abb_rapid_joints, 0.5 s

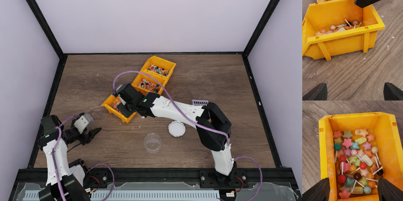R joints 57 114 91 -26 8 5, 307 135 129, 46 47 -76, 75 -66 5, 46. L joints 29 50 26 -43 58 67, 208 260 117, 60 -63 -49, -74 -67 -5, 52. Camera -169 5 945, 52 0 -85, 0 -100 -1
T_ROB_R: MoveAbsJ [57.4,113.9,91.2,-25.7,8.1,4.7], vmax, fine, tool0;
T_ROB_R: g_MoveTo 46.0;
T_ROB_L: MoveAbsJ [29.0,49.6,25.6,-43.3,57.8,66.8], vmax, fine, tool0;
T_ROB_L: g_MoveTo 52.5;

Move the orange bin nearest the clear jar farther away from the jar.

T_ROB_R: MoveAbsJ [59.7,125.3,109.5,-39.4,4.0,4.7], vmax, fine, tool0;
T_ROB_R: g_MoveTo 45.5;
T_ROB_L: MoveAbsJ [28.4,60.1,34.7,-79.5,58.8,107.6], vmax, fine, tool0;
T_ROB_L: g_MoveTo 45.2;
